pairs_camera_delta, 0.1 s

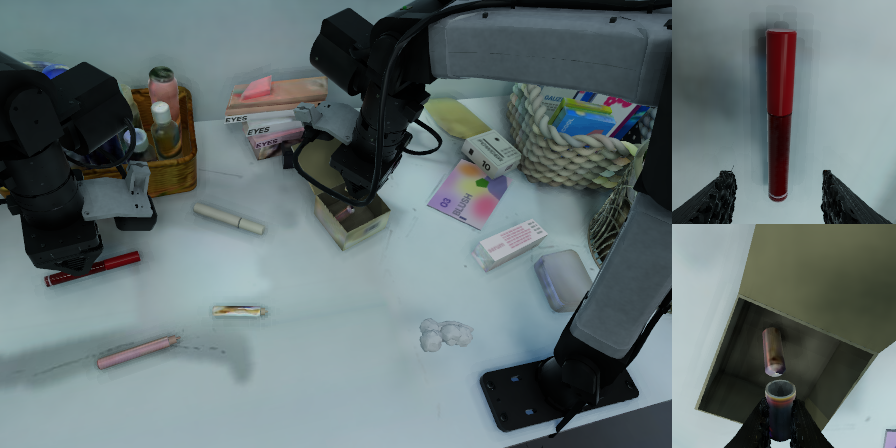R 30 -49 648, -18 52 83, 51 -67 53, 12. L -313 35 569, -18 58 79, 42 77 -47, 45. Camera 574, 13 -57 -81

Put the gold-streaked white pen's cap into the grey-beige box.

R: position x=-3 y=+12 z=+16 rotation rx=-0.1 ry=+0.3 rz=-0.1 grip=-12 | L: position x=-3 y=+14 z=+23 rotation rx=-0.1 ry=+0.9 rz=+1.2 grip=+1
